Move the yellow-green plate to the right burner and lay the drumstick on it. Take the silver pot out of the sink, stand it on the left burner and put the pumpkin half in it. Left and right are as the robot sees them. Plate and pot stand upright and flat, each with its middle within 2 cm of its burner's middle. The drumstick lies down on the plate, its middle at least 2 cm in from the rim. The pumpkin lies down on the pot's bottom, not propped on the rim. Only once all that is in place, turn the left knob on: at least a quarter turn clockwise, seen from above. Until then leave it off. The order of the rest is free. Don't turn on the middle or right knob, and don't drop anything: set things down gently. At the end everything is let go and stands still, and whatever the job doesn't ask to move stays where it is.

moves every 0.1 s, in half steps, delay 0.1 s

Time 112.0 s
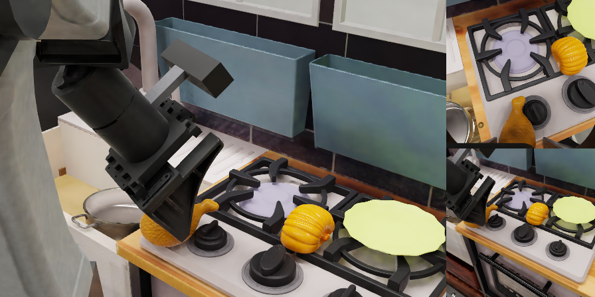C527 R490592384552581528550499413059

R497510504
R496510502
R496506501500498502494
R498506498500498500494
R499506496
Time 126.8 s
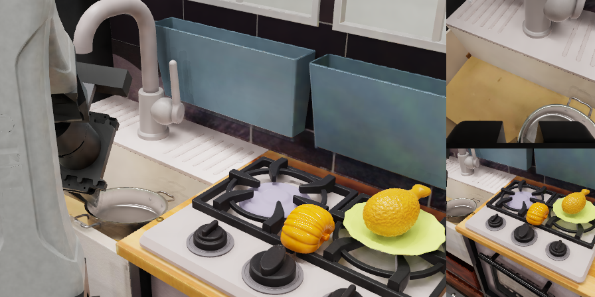C527 R460607420510572569597508478006

R498502498500498500494
R498502498500498500494
R498486502504500501494
R497472506508500501494
R497438506508498503494
R495402507510498503494
R495380507510500503494
R492372513512498502494
R495400509508500501494
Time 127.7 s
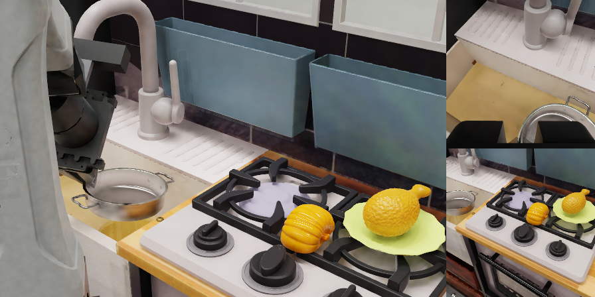C527 R460594421509569572597509479005

R498436496
R501468490
R501480490
R499476496
R499472504506500501494
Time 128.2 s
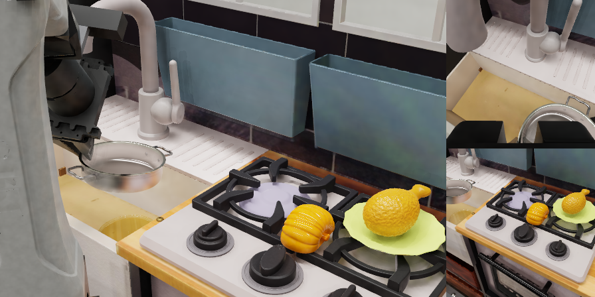C527 R460590419509571569597508478005

R497468508508500503494
R497468510508500503494
R497476510508500501494
R499488506
hold
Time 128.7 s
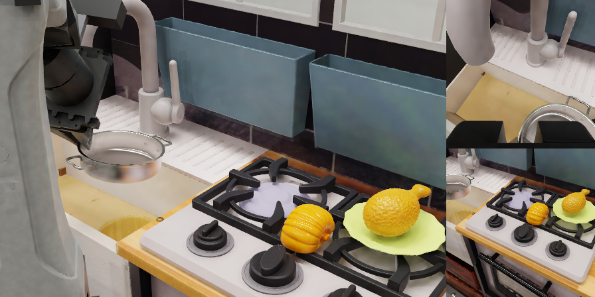C527 R459585420509569572597510479005

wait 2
R516498500502506500494
R532494500502510500494
R568484497508524497494
R602474493511536494494
R642470488513552490494
R663474483513562488494
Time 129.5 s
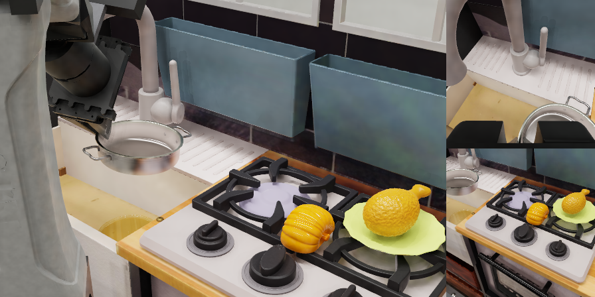C527 R471580421520564574593510466005

R671488482508566487494
R673500478504568487494
R654508478502562488494
R637512484501556490494
R604522493497542492494
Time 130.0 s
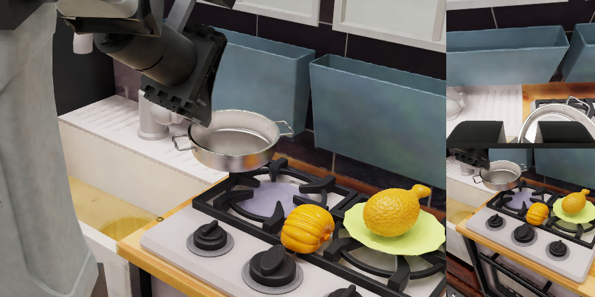C527 R503577418554558561572506431005

R580526498495532495494
R548538500492520497494
R526550501488510500494
R514548500488506500494
R510542499490504501494
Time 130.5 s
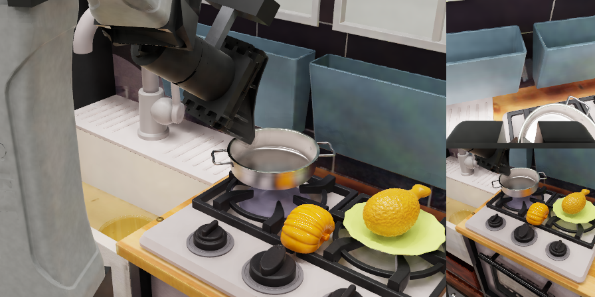C527 R512584417562560550563500422005

R510524501494504501494
R510516501
R510512503
R510512503
R510512503
R508514501
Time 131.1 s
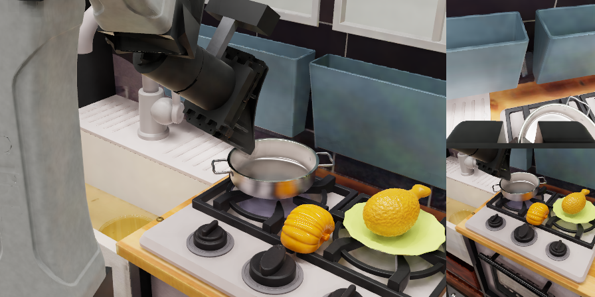C527 R512586417562561549563499422005

R508512499
R506506499
R504500501
hold
hold
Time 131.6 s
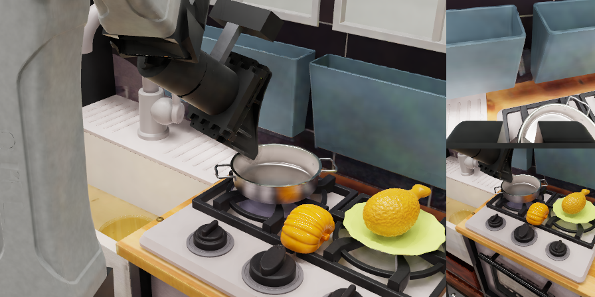C527 R514587417563562547562498421005

hold
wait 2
R500500500500500500514
R500500500500500500514
R500500498500500500513
hold
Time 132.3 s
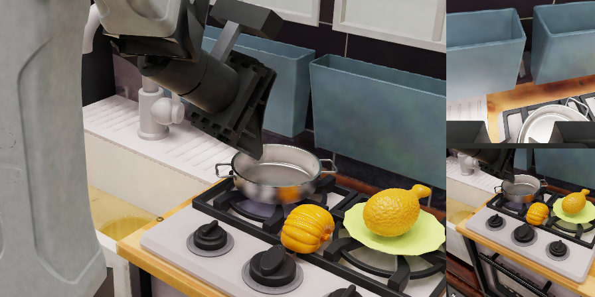C527 R514587417563561548562498421020

R498504496
R498504496
R498504498
R498504496
R500492498502500500500
R500480498506500499500
R500452498514498498500
R502424498522498495500
R508422483520494495532
R513438464514490496532
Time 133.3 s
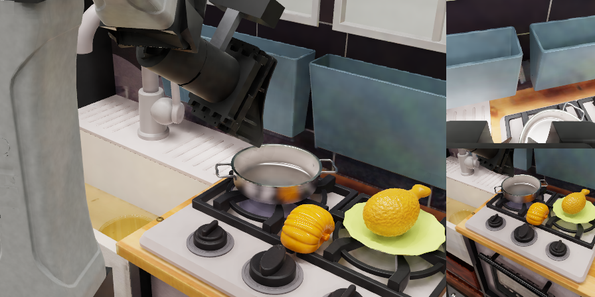C527 R515578418564556553561504421031

R523476430501482496521
R528504406493474495500
R530512389491468489500
R530504389494464485500
R524496406497466480500
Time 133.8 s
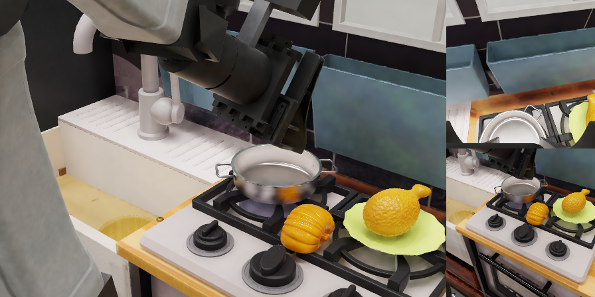C527 R524575398563553557566502425053

R520494423499468478500
R509504448496470482500
R503516461492474487500
R494524483491478495500
R489530493492482499500
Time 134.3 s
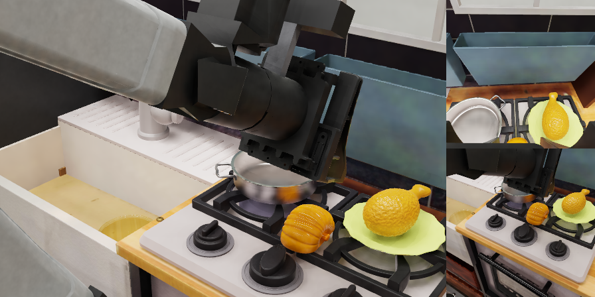C527 R530575384562548561572495431053

R486524500494486501500
R488520500496488501500
R488518498496492501500
R490518497496492501500
R490516497496494502500
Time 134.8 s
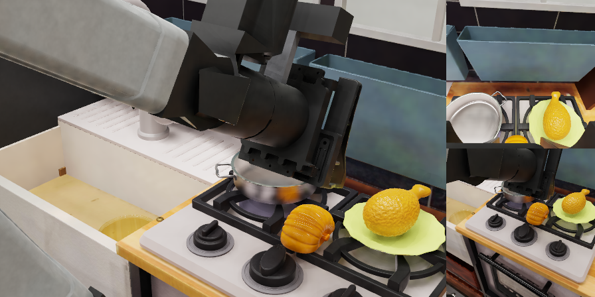C527 R529576385560548563575494434053

R490516497496494502500
R491516495496496502500
R494512497
R498506498
hold
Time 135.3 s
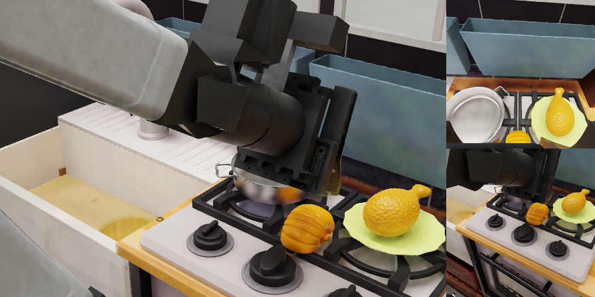C527 R528578384558550564576494436053

hold
R500516498496498502500
R498532496493498505500
R495548493487496510500
R493556491485496510500
R495546493487496510500
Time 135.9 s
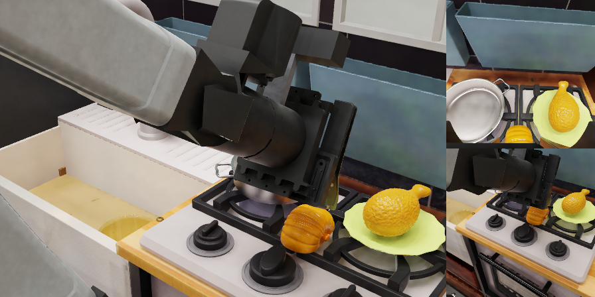C527 R527585383555556562578493437053

R495538495489498507500
R500518500495498505495
R500506500498500500495
hold
R502496502
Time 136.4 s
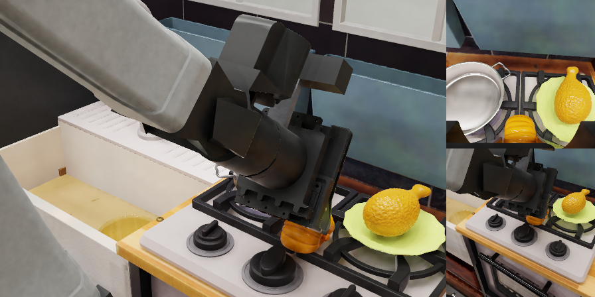C527 R526590383552561559579493438046

R502496502
R502496502
R502496502
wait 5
R500500500500500500460
R500500500500500500460
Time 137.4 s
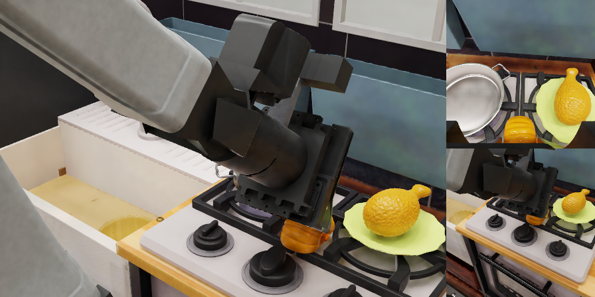C527 R526589383552561560579493439039

R500500500500500500461
R500500500500500500462
R500500500500500500463
R500500500500500500463
R500488500504500498490
R502476502507500495490
R502444504517500488490
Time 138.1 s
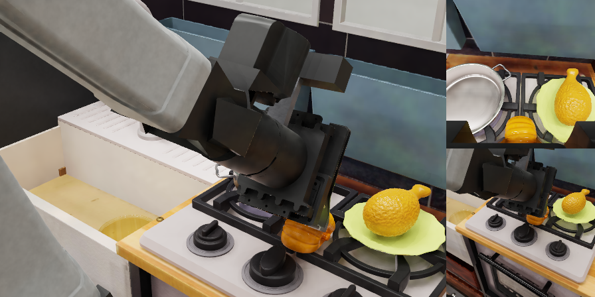C527 R527588383552560561579493439037

R503418506524500481490
R498412514524496481490
R493420523522494485490
R486452548510486497490
R478466578505480505490
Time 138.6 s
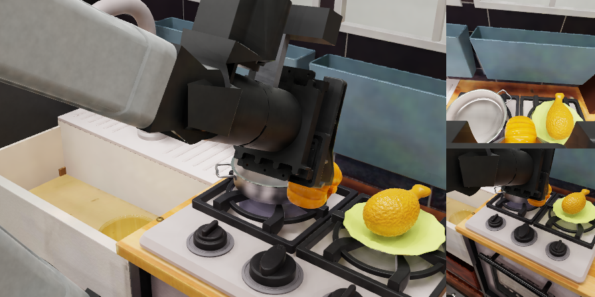C527 R526575386557545569579493439037

R477470600501476510490
R473478606500476514490
R473492588498482516490
R475504572496486517490
R483516541494492515490
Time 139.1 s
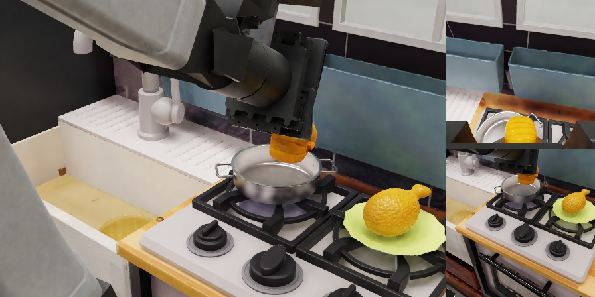C527 R522572404544549576587496451037

R489520524492496513490
R493514511495498511490
R495504509497498508490
R495494509
R495492509
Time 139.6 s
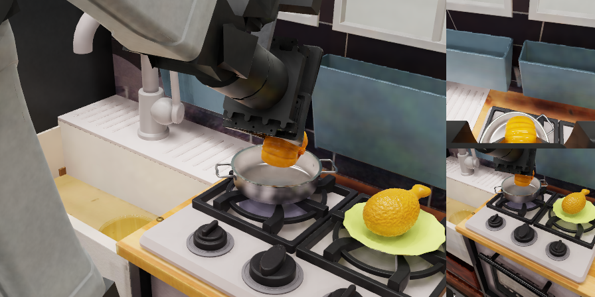C527 R521576405541553574588498453037

R497492508
R497492508
R497494508
R497500504
R498504500
